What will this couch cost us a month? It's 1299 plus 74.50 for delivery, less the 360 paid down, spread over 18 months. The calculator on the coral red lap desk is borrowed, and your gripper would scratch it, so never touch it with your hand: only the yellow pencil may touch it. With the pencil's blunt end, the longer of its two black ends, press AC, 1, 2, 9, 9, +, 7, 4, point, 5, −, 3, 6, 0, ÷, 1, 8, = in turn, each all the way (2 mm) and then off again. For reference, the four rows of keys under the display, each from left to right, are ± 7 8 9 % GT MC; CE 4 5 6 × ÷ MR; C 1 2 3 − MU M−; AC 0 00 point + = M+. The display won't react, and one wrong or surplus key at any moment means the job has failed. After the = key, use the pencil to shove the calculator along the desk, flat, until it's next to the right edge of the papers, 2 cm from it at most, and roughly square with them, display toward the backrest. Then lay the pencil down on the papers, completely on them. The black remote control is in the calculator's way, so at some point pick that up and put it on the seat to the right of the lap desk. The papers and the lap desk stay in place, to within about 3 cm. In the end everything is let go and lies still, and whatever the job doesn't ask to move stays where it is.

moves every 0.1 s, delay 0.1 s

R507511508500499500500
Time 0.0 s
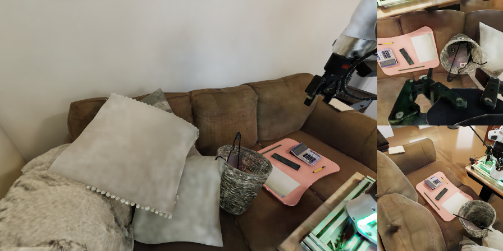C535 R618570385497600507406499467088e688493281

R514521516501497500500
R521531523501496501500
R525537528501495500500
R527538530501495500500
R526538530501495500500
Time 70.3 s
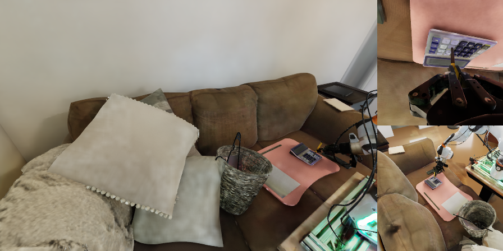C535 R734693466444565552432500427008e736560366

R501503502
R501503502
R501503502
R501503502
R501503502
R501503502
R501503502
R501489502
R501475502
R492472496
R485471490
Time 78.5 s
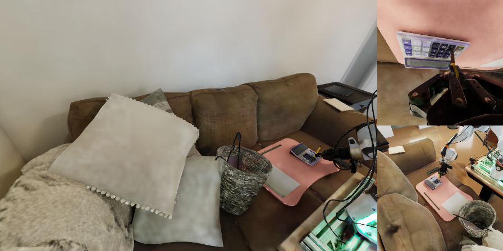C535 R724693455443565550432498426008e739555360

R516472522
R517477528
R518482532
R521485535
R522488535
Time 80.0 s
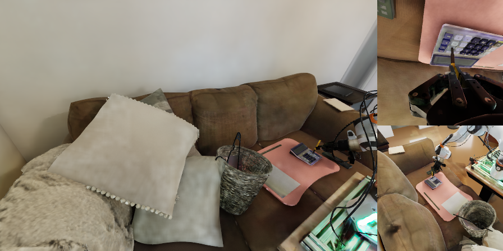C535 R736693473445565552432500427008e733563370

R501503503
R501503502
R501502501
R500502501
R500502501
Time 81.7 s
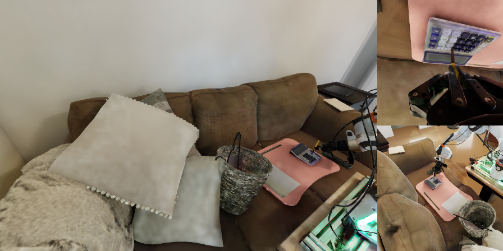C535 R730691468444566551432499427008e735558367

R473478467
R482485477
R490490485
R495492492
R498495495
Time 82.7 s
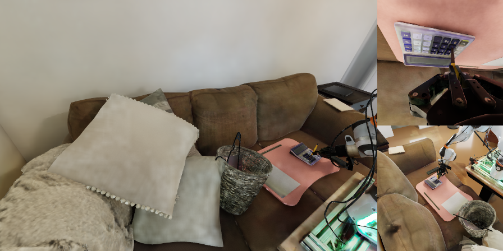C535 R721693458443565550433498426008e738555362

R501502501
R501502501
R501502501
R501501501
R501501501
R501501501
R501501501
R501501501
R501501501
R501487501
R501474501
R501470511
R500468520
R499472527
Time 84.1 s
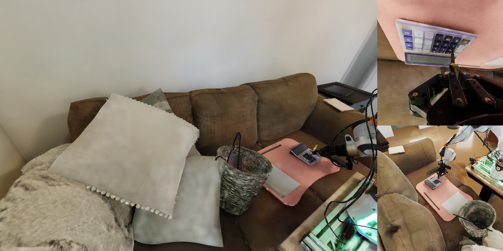C535 R721692460443565551433499426008e738555363

R499477530
R498482524
R498492515
R500499507
R502502501
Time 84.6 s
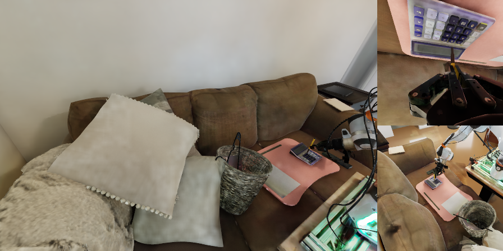C535 R721688468444565551433501426008e735555367

R502505500500502502492
R501505501500502502492
R500504503
R500503504
R500502504
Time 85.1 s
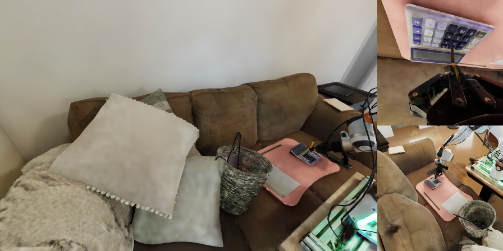C535 R721692467444566550433500426008e735557367

R500502504
R500501503
R500501502
hold
hold
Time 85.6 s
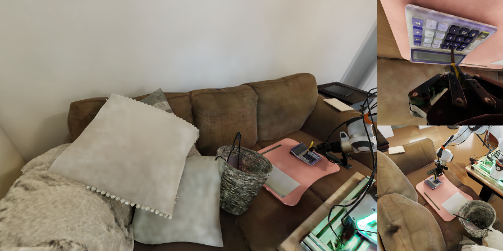C535 R721693468444565551433499426008e735559368

hold
R500487501
R500474501
R514471499
R527470496
R538473493
R544477490
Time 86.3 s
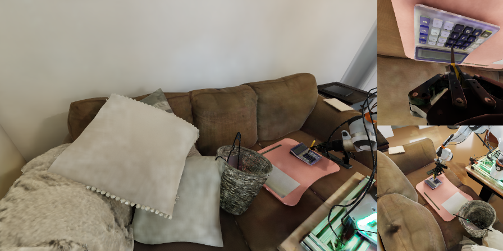C535 R725691469445566551433501426008e735557368

R544481489
R539485490
R530487492
R517495496
R507501499
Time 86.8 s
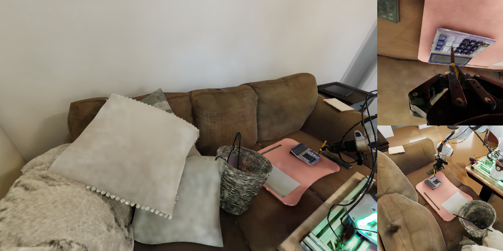C535 R740688466445566551432501427008e736557366

R501503500
R499506501
R500505502
R501504502
R502503502
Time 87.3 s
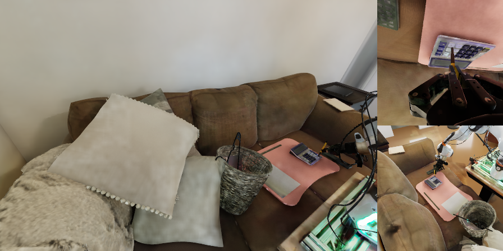C535 R741692465445566551432500427008e736560366

R501503502
R501502502
R501501502
R501501502
R501501502
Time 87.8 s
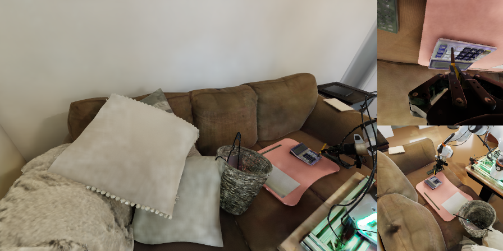C535 R741694465444565552432500427008e736562366

hold
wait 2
R501486501
R501471501
R502469516500505500492
R503468530501510501492
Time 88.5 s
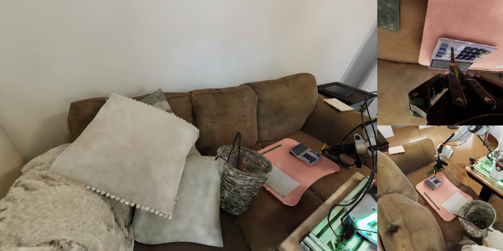C535 R741694466444565552432500427008e736562366

R502472533501511502492
R501476539501513502492
R503480543501515502492
R505482542501515502492
R505491542502514503492
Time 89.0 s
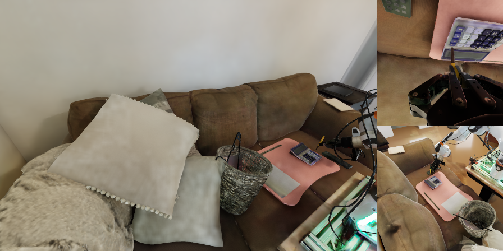C535 R742687478451564559424500436008e734561369

R506500541503514503492
R507511530503512503492
R507519520502509502492
R507515512502507502492
R507512510502505502492
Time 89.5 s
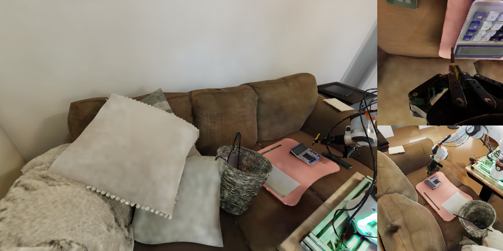C535 R742691488456563564418500443008e730568373

R508508509502504501492
R507505509502503501492
R505502509502503501492e492507508
R501499507502502501492e494501507
R499496505
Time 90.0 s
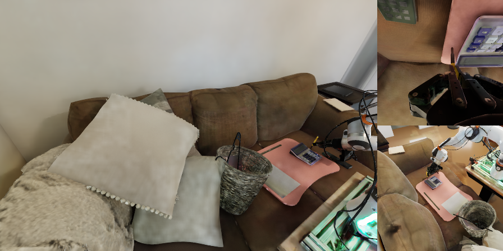C535 R743698488458563565416499446008e728574374

R498493504
R497491502503500500492
R496491499
R495491498
R495491498
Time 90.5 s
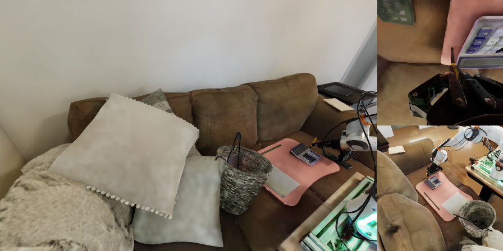C535 R742699489458563565416499446008e727575376

R496491498e503488500
R496491498
R497491498
R498491497
R499491497
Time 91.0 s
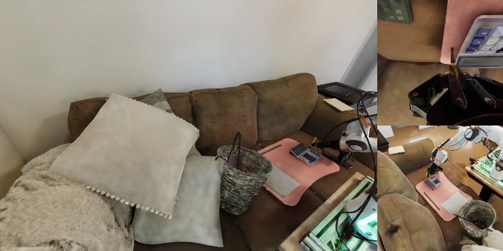C535 R741699489458562567415500447008e727574376

R500492498
R501493499
R501496499
hold
hold
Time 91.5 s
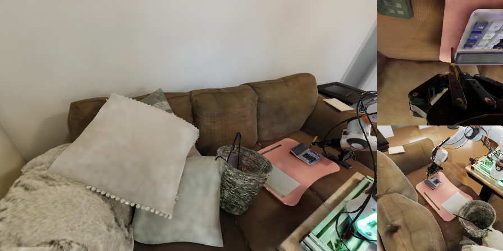C535 R740696488458562566416500447008e728571376

R501502500
R501502501
R501502502
R500502503
R500502503
R500502503
R500502503
R500502503
R500501503
R500501503
R501501503
R501501503
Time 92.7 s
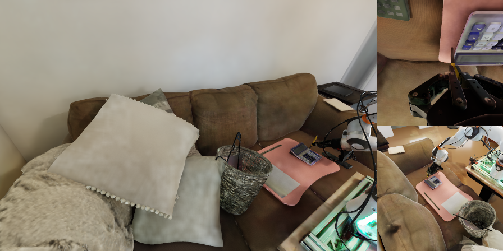C535 R740696487458562566415499447008e728571376

R501501502
hold
hold
hold
hold
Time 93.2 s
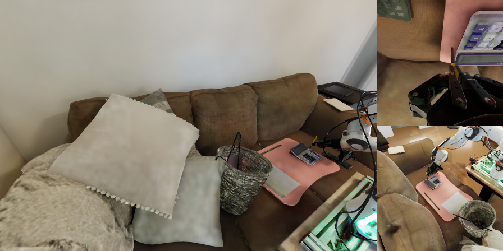C535 R741697488458562567415500447008e728572376

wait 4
R496500498
R493500496500498501493
R487500492500496500492
R483499488500494501493
R479499484499493501493
R477497481499492501493
R476496478499492501492
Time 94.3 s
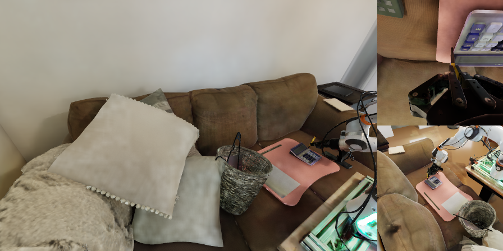C535 R737698487456561566417501444008e728572376

R474495475499491501492
R473493472498490501493e507474497
R473491471498490501493e507472497
R473490471498490501492
R474490471498491501493
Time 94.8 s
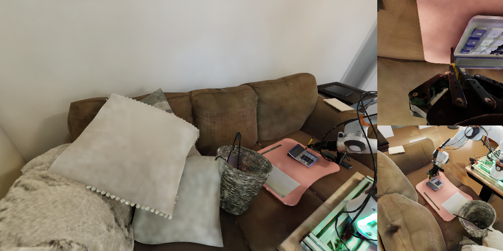C535 R730699483451561562422501437008e728570375

R474490471498491501493
R475491471498492501493
R481491474498493501492
R483491475498494501492
R484491476498494501492
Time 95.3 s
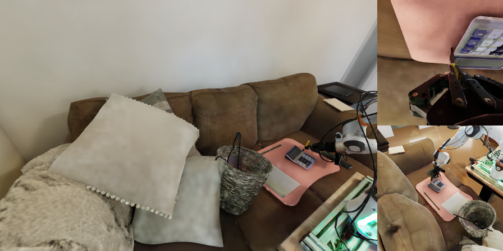C535 R722699479446561558428502431008e729567375

R484491476498494502493
R486491477498495502492
R487491478498496501493
R488491478498496501493
R488491479498497501493
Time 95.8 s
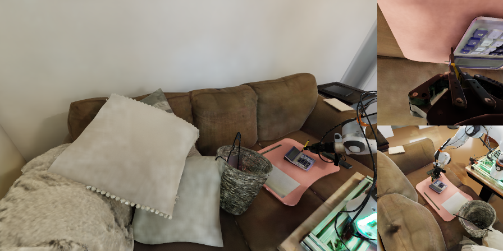C535 R719699477444561556430501429008e729565375

R489492480498498501492
R490492480
R492492482
R494491484
R495491486
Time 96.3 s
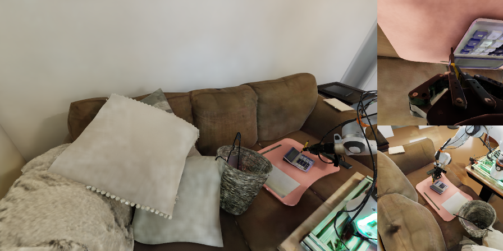C535 R716699474442560555431501427008e730564374

R496491487
R496491488
R496491488
R496492489
R494494491
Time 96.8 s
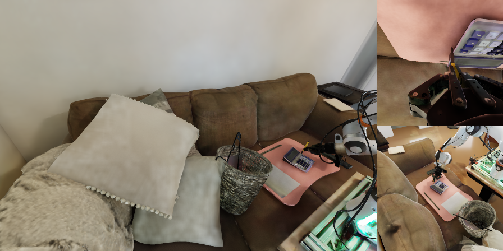C535 R717698473443561555431501427008e730563374

R493497493
R493501496
R494503499
R497503501
R499503502
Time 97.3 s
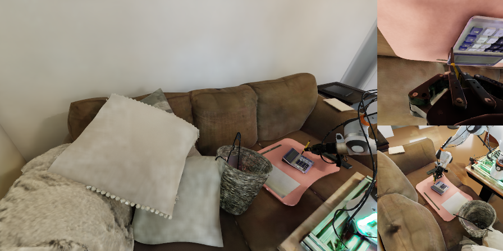C535 R715696470442561554432500427008e731560373

R501503502
R501503502
R501503502
R501503502
R501503502
R501503502
R501503502
R501503502
R501503502
R501502502
R501501502
R501500502
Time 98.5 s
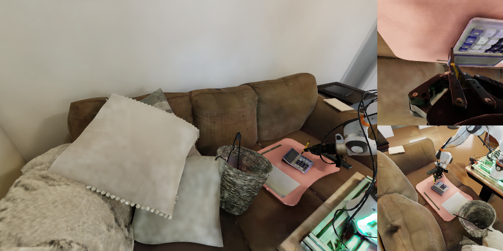C535 R715697470442561554432499427008e731560373

R501499502
R500499502
hold
hold
hold
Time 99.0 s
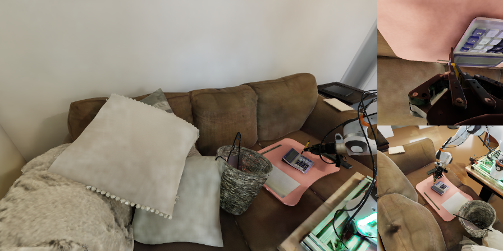C535 R715697471442561554432500427008e731561373

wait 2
R498499496
R495499494
R491499488
R488499483
R485498477
R483496473
R481494470e517491475
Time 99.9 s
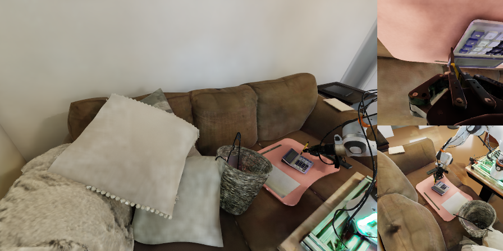C535 R713698469442561554432500427008e732561372

R481492469e518491472
R485491475
R485491477
R486493479
R486494480e512498478
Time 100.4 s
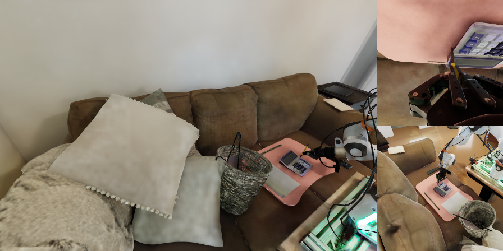C535 R709698462443561555430500428008e735560366

R486494482e512500478
R487494483
R487494484
R488495485
R488496486
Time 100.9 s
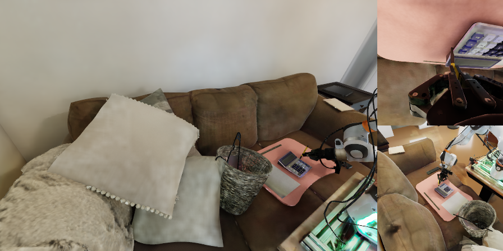C535 R706697459443561555431501428008e738560362

R488496487e509504480
R490496489e509504482
R491496491
R493496492
R494496493
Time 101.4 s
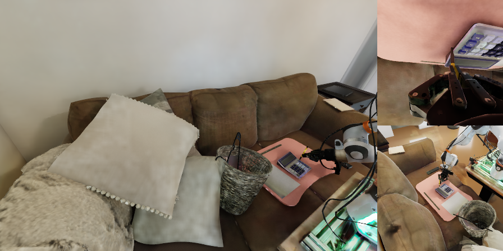C535 R705697456443561555432501427008e739561359

R493496493
R493496494
R494496494
R496497496
R498498497
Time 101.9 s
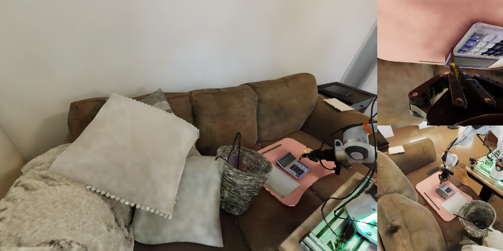C535 R703696455442561554432500427008e740561358

hold
hold
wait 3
R504498504
R508496506
R509478507
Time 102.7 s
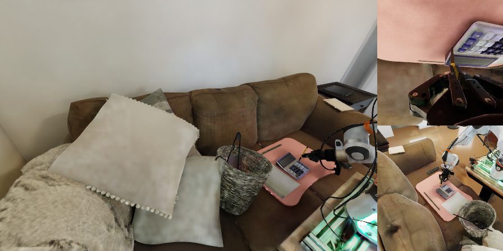C535 R703696455442561554432499427008e741561357

R510459507
R510443505498499498492
R507433499496498497492e497434493
R499444493489498493492e486427509
R491459489483498488492
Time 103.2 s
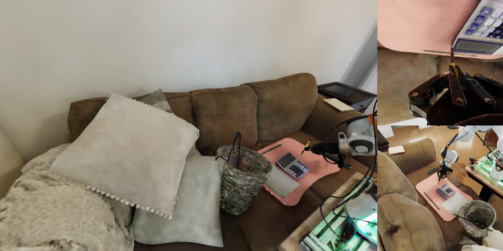C535 R705683460443561555430499428008e740552357

R484479487479498485492
R480491489476497483492
R481498492476496482492
R486499494476496481493
R489497496477497480492
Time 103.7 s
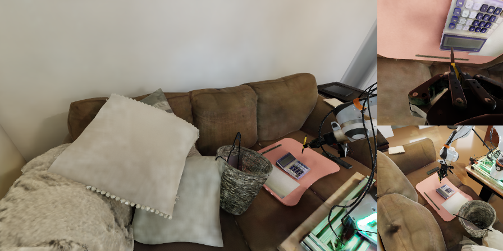C535 R697678456452580536431491428008e727533370

R490496496478498480492
R486495493479500480492
R482495491480501481492
R476496485481504482492
R472496481483507482493
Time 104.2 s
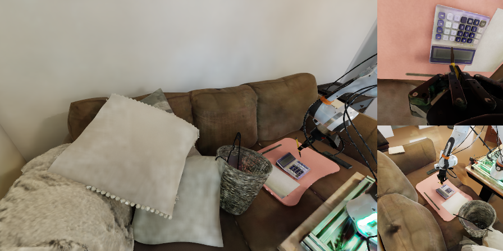C535 R689681452472596510428486432008e696522390

R481493487489506487492
R480493485490507487492
R480493485489509487492
R487491489492507489492
R480492488490508488492
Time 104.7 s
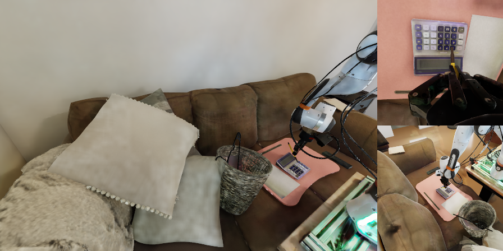C535 R678685444490599494419488442008e670521396

R473494487488509488492
R481493492491507491492
R478496492490507489492
R476501489488509488492
R474505485485511487492
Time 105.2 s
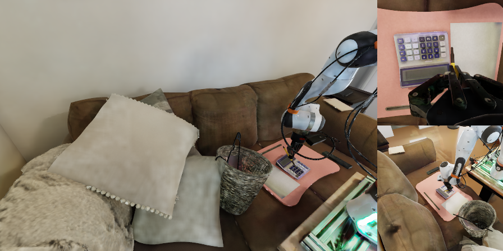C535 R670685437500598482413491452008e652521396

R469507487484512487493
R467510489483512487492
R468511490483512488493
R470511490482512488492
R471511490482512489493
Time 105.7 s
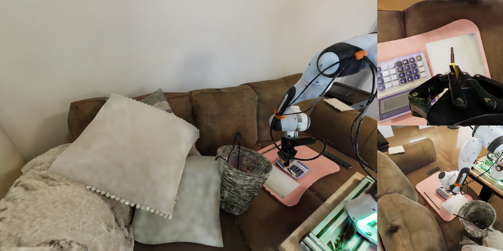C535 R657689422509589456404495472008e636528394

R473517492483511491493
R474523494485510492493
R479521500489507495493
R483525506493504497492e498539508
R486525511496502499492
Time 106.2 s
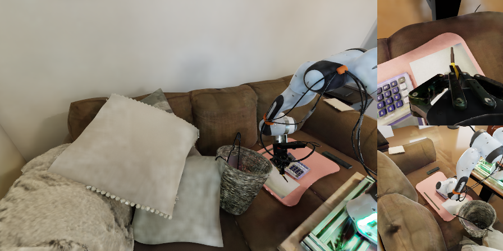C535 R649696413510577436401502487008e631541396

R487522513
R489515515
R491511516
R491508517
R490506516
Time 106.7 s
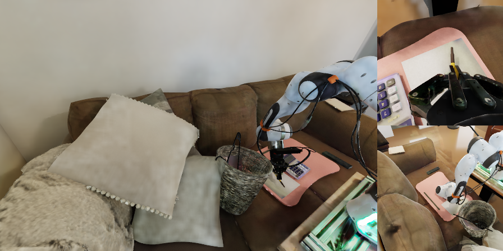C535 R648705411510575434401503489008e632551398

R490506516
R490506515
R490506515
R490506515
R491503516
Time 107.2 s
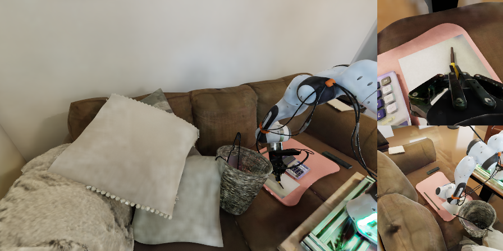C535 R648709412510574434401503489008e632554399

R491500516
R491498516
R491496516
R490496516
R492496513
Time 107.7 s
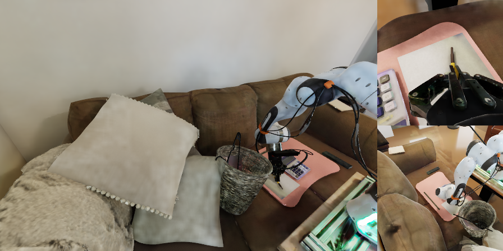C535 R647710413510575434401503488008e632556399

R495497509
R499499504500500500528
R501501500500501500528
R502501498500501500528
R501501498500501500516
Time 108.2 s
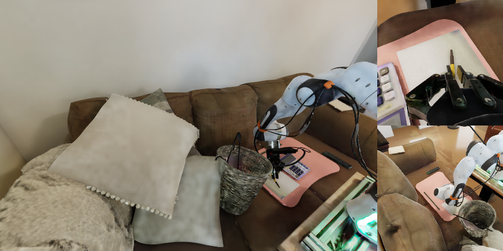C535 R646709416509575434401502488026e633556399

hold
R498500500
R498499500
hold
hold
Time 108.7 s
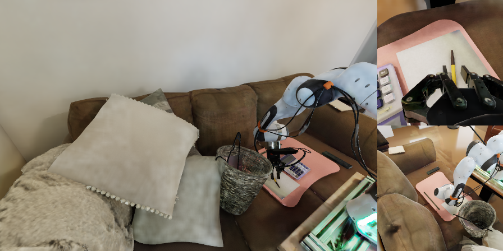C535 R646710415509575434401502489035e633557399

hold
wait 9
R500481500
R500464500
R500447499
R500434497
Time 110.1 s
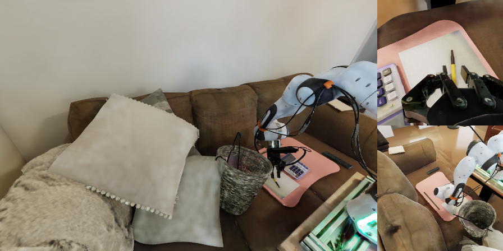C535 R646707417509575435401502489035e632553398

R503432495507499502513
R508435493513499503513
R513444490519499504525
R515451487522500504513
R516455486523500504526
